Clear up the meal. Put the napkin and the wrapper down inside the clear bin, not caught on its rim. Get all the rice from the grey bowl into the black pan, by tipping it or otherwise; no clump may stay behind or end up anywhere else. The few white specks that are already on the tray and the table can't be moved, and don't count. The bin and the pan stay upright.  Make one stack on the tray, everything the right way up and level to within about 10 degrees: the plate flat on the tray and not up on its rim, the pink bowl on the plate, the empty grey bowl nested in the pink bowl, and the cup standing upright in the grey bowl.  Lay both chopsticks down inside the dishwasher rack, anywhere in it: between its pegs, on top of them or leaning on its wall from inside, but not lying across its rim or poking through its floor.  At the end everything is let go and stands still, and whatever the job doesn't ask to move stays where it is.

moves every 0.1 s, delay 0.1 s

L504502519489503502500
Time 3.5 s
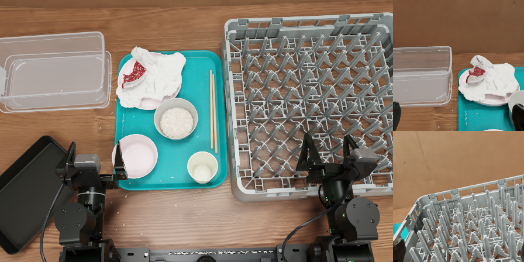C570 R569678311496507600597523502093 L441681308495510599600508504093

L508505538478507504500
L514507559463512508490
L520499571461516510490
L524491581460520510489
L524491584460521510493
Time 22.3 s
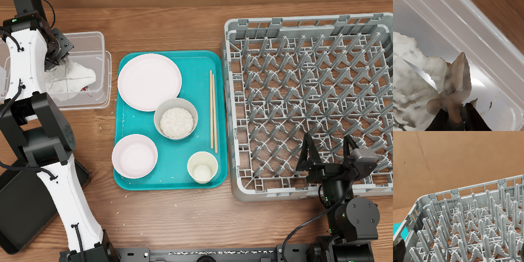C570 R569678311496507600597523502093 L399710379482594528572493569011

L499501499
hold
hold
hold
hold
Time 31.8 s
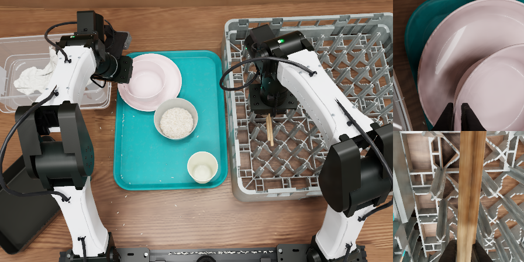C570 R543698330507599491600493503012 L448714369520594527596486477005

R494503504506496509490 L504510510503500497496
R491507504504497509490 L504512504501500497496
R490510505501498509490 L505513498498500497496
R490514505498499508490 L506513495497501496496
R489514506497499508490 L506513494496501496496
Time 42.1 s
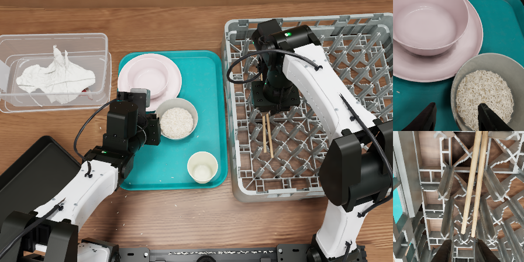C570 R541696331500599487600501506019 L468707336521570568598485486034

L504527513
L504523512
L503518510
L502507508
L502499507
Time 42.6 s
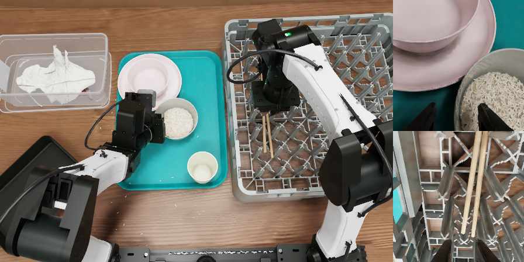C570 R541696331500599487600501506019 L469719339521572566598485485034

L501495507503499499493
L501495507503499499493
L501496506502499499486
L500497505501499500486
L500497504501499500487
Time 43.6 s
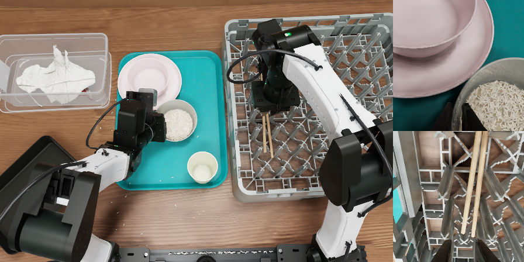C570 R541696331500599487600501506019 L470718340522571567598485485006

L499499502
hold
hold
hold
hold
R492489491505501500507 L498487500
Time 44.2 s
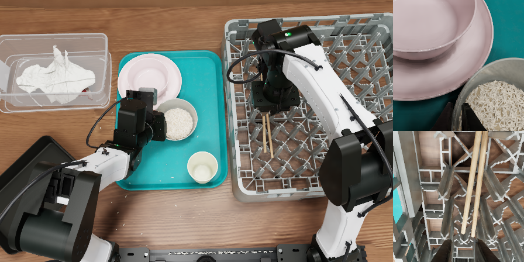C570 R541696331500599487600501506019 L470718341522571567598484485006

R485478482509501500507 L498474499
R473469469517501501516 L489457499501496501495
R462460463526501502513 L482439504504493501495
R457468453530502502522 L466429508505486502495
R457482448531505502516 L450430508504479503495
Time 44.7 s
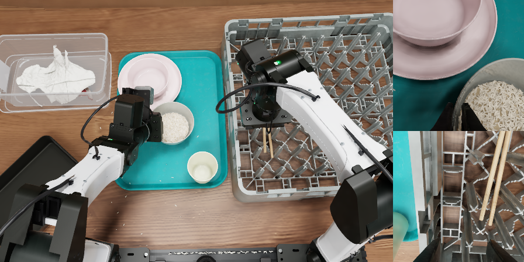C570 R531691320498600502599502510042 L466711337516578560599487490006

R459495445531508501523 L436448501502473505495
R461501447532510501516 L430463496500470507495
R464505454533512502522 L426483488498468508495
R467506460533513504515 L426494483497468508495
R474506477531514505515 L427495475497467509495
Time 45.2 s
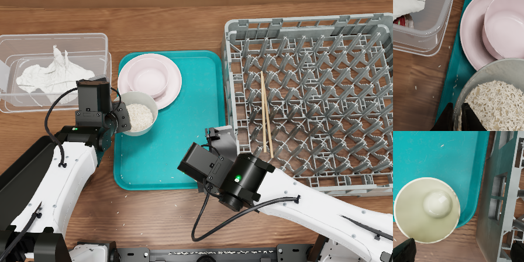C570 R509696291496591540599497517083 L438700332485584552595498530006

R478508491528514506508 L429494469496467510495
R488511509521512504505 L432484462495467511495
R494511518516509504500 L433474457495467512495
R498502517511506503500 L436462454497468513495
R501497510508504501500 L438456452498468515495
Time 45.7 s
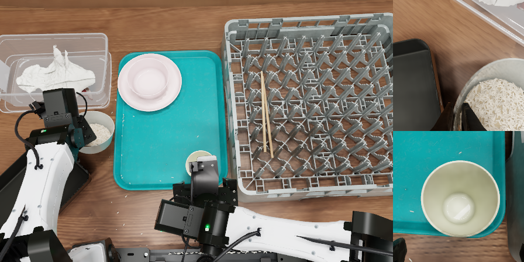C570 R501704290497581559600498508092 L413699314458588524574518565006

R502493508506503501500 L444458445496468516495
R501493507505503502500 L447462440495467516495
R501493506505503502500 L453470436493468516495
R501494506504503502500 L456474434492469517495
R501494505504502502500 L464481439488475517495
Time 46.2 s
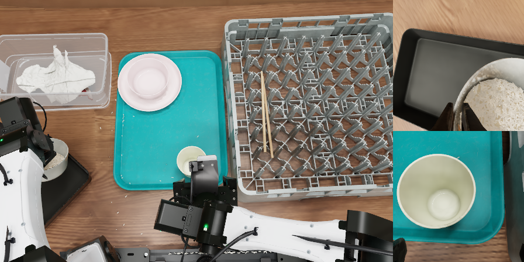C570 R502703291498579561600498507092 L395690292444582493543536583006

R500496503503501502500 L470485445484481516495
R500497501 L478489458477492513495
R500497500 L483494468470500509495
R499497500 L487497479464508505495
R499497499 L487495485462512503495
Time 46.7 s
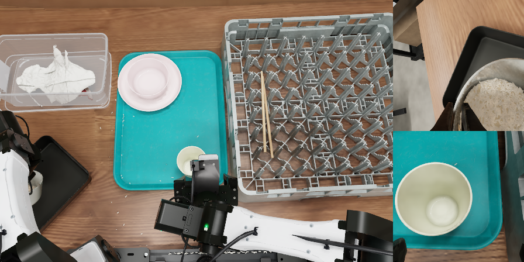C570 R502703292498577563600498505092 L386688276437569464523561576006

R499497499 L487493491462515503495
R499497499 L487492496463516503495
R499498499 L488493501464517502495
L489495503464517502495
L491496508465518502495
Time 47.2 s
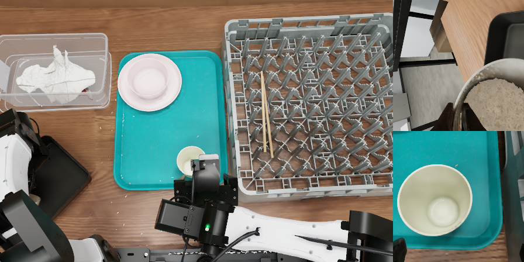C570 R502702292497577564600499505092 L382689275431550449534586538006

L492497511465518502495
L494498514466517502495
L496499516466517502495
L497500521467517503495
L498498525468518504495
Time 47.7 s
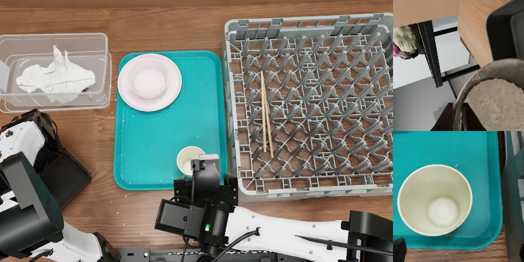C570 R502702292497577564600499505092 L381693280421531448540591493006

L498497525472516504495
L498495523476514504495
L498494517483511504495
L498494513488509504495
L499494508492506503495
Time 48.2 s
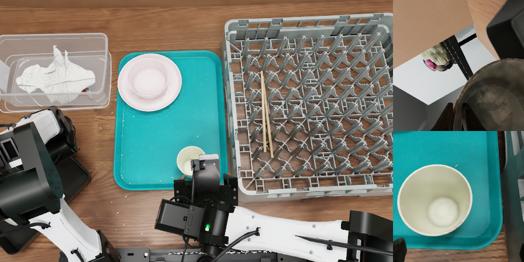C570 R502702292497577564600499505092 L381695288412515454536584459006

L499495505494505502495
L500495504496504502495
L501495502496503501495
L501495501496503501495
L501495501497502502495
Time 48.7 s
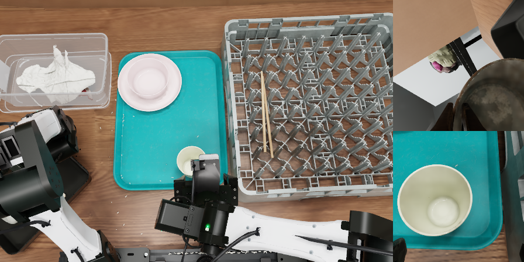C570 R502702292497577564600499505092 L380695289411513456534583456006

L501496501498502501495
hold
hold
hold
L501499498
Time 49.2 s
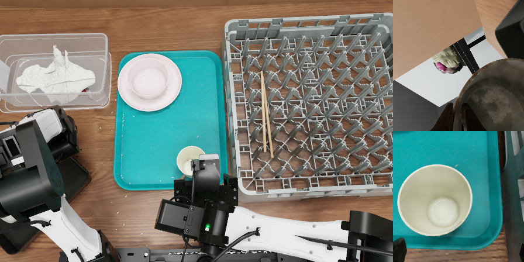C570 R502702292497577564600499505092 L380694290410511457532583454006

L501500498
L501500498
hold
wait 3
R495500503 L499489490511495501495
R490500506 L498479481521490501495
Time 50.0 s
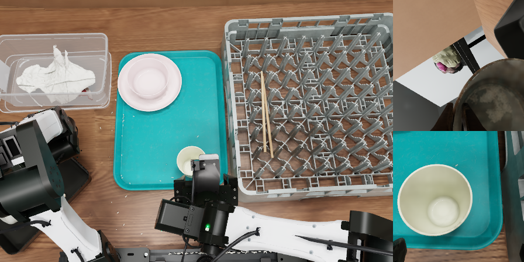C570 R502702292497577563600499505092 L381694290410511457532582454006

R485500508 L500475483534486499495
R480499511 L502480488541485497495
R482502512 L510496513545489493495
R484504512 L516507536548493491495
R489511515 L524513559549498488495
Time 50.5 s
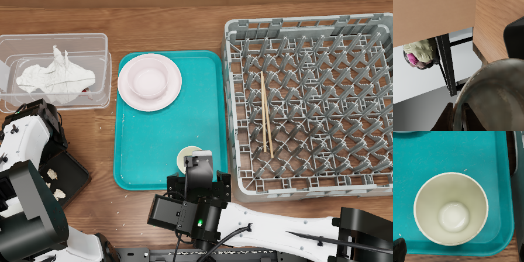C570 R498702294496577564600501505092 L382684287415531456536593495006

R490516518 L532514572548502486495
R493522521499499497500 L537501575545503484495
R496527522499499495500 L540490573541503483495
R499528520499499494500 L542476570538503482495
R501528516498499494500 L544467566536504481495
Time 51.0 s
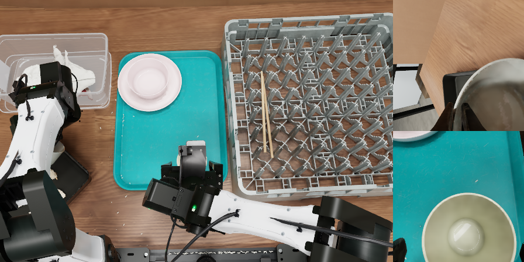C570 R493707303494576565600504504092 L397683317422562491553573542006

R503521509498498494500 L548470564533505480495
R505516504498498494500 L552476562532506479495
R505513501498499495500 L559490561530507477495
R504513501499500495500 L564501562529508475495
R504512501499500496487 L566512559526509475495
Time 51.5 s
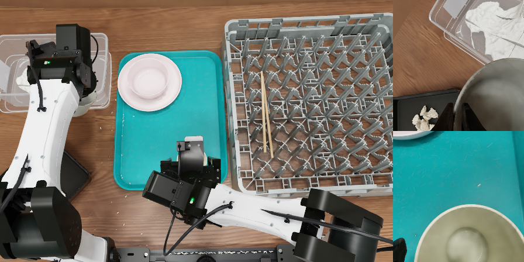C570 R493710305494577564600503505092 L417675340438574527572539557006

R504512502499500496487 L566520557523509475495
R504509502499500496460 L562536547517509476495
R503506501499500498460 L558554537511509477495
R501504500500500498460 L550564526506508480495
R501504500500500499460 L545564521504507483495
